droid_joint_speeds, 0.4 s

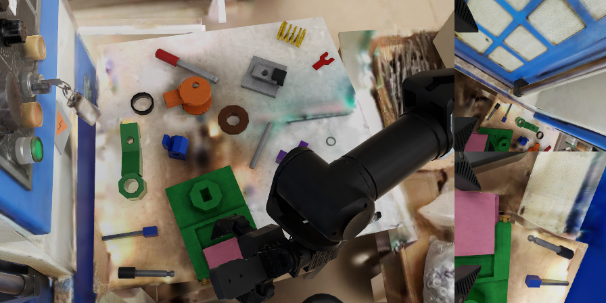R joints -43 -56 68 -142 -79 70 -36, 298 -90 33, 34 29 -90, 90 -39 21, 98. L joints 136 39 -172 -118 -164 69 48, 265 234 528, 54 -9 -84, -16 -99 0, 108. Camera 169 35 1039, 26 -26 -93, -71 -71 0

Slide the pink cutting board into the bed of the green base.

[-0.11, -0.07, 0.01, 0.09, 0.23, -0.04, 0.37, 0.10, 0.00, 0.00, 0.00, 0.00, 0.00, 0.00, 0.00, 0.00]
